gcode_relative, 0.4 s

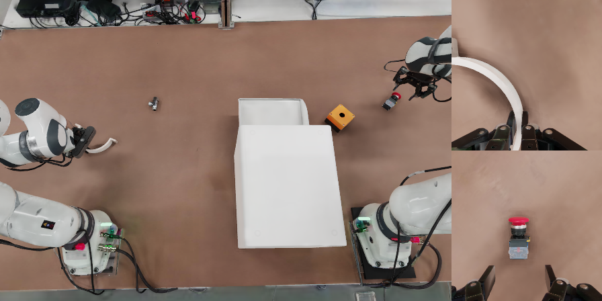R 485 -689 114, -2 -1 -100, -70 -72 2, 61. L 315 602 19, 0 0 -100, -93 37 0, 8. Camera -95 12 1038, 36 1 -93, -2 -100 -2

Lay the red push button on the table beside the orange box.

T1 G91 G1 X3.9 Y-1.4 Z-40.7 A0.4 B-0.4 C0.0 S61.6
T2 G91 G1 X-0.3 Y-1.8 Z42.0 A0.1 B0.1 C0.0 S0.3
